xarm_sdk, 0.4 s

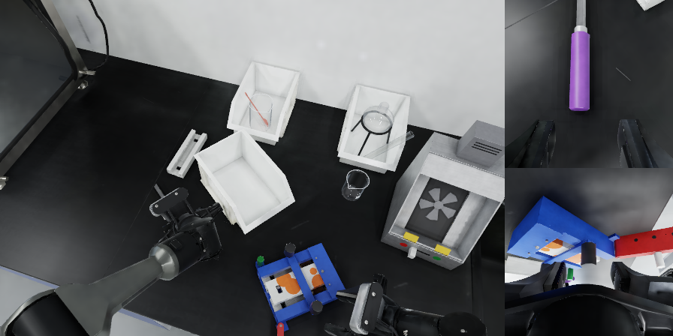R 327 -135 100, 8 71 -70, -99 10 0, 48. L 426 236 50, 38 46 -80, 80 -59 4, 39. Camera 171 -8 790, 51 16 -84, 30 -95 1
right.set_servo_cartesian([326.8, -134.6, 100.3, -179.7, 45.7, -95.7])
right.set_gripper_position(413)
left.set_servo_cartesian([425.7, 235.9, 50.2, 177.2, -36.7, 55.3])
left.set_gripper_position(338)

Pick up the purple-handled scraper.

right.set_servo_cartesian([326.8, -134.6, 100.1, -179.7, 45.7, -95.7])
right.set_gripper_position(415)
left.set_servo_cartesian([427.7, 249.5, 53.2, 179.6, -39.9, 55.0])
left.set_gripper_position(348)
